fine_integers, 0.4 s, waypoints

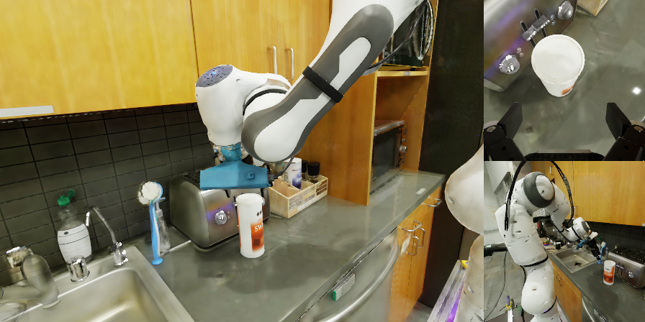R 490 104 222, 29 -42 -86, -79 -61 3, 87. Camera 19 512 485, 73 -63 -26, -66 -75 -7
48951,10424,22188,25234,-12248,6684,8740

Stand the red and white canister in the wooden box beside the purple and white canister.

51597,9985,20160,23471,-14078,7380,8740
